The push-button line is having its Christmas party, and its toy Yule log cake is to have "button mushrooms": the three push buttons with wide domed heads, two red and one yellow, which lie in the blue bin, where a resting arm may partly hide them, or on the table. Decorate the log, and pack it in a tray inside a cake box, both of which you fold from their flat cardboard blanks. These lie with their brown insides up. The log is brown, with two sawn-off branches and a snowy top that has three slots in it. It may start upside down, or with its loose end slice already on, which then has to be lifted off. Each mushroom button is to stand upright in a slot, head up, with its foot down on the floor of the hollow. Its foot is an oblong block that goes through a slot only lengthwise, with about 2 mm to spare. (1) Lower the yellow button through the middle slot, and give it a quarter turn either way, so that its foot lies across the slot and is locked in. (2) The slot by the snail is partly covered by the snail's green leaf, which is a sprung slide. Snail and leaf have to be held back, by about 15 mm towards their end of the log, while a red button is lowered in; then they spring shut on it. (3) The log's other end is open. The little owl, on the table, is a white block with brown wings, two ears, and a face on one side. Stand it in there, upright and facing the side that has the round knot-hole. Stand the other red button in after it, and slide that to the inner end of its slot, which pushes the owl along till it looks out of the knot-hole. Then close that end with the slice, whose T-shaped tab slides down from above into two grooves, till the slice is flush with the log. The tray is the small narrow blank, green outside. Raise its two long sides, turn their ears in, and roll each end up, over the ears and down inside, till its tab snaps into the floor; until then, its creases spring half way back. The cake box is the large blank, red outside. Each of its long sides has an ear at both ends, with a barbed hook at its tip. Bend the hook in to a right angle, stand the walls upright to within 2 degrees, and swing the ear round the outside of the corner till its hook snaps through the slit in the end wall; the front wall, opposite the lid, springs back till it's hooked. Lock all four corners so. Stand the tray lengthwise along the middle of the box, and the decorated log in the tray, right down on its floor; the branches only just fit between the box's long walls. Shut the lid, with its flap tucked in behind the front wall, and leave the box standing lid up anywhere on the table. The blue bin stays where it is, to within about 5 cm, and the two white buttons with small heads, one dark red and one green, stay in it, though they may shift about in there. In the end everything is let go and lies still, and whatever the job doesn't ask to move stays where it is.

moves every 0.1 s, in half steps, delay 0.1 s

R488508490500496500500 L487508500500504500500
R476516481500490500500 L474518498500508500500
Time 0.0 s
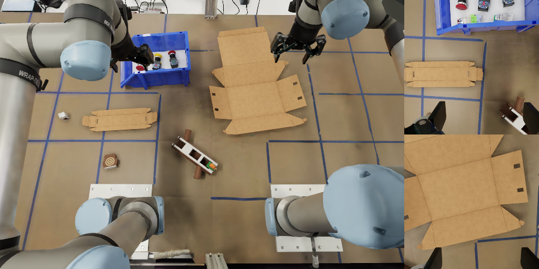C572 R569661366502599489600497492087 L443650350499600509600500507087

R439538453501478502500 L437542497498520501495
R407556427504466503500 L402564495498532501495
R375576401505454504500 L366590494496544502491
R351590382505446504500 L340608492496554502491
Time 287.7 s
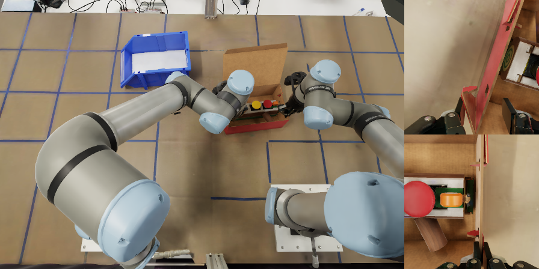C572 R586719344500600500599500515006 L524719336500600500591500541046

L508500502500512500500
L508500502500514500500
L508500502500514500500
L508498502500516500500
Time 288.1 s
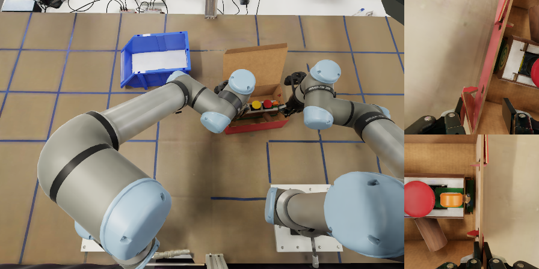C572 R586719344500600500599500515006 L525719337500600500593500537046

L508498502500516500500
L510498502500516500500
L508498502500512500500
L507500501500508500500
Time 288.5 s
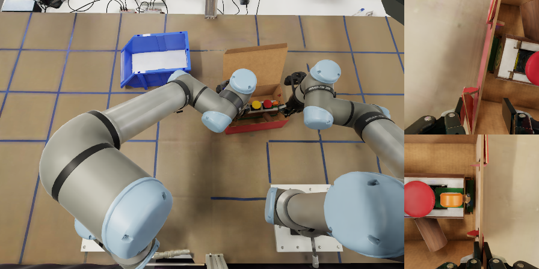C572 R586719344500600500599500515006 L526719337500600500595500531046

L504500500
hold
hold
hold
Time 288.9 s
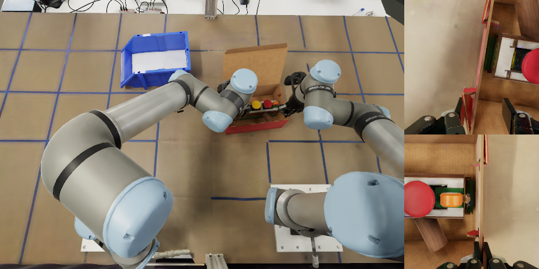C572 R586719344500600500599500515006 L526719337500600500596500529046

L499498498500504500495
L497498499500506500495
L495498498500510500495
L494496497500510500490
L492496498500512500500
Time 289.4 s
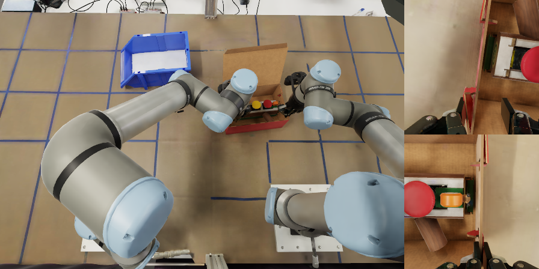C572 R586719344500600500599500515006 L526719337500600500597500526041

L491496496500510500500
L491496496500510500494
L491496496500510500500
L491496496502510499500
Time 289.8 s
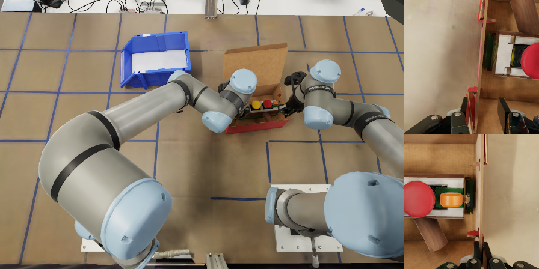C572 R586719344500600500599500515006 L526719336500600500598500521036

L492496498502510499500
L490498498502512499500
L490498498500510500500
L493498499500508500500
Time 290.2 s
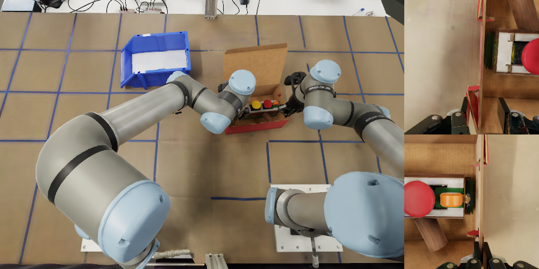C572 R586719344500600500599500515006 L525719336500600500599500517036

L495498498
L496498500500502500464
L497498499500500500464
L497498499500500500464
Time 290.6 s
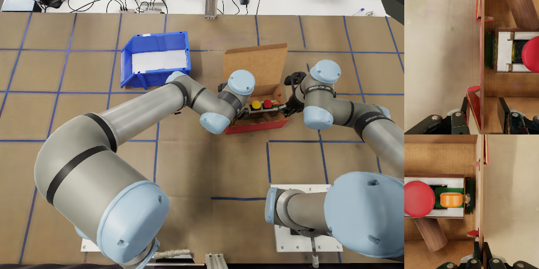C572 R586719344500600500599500515006 L524719336500600500599500514036

hold
L497498499500500500473
L500500500500500500488
L501500502500500500494
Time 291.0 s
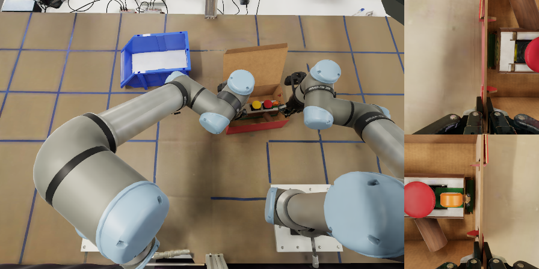C572 R587719344500600500599500515006 L524719335500600500599500514006

L501500502500500500494
L501500502500500500494
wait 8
R500500500500500500514 L502500499502500499514
R500500500500500500514 L502500499502500499514
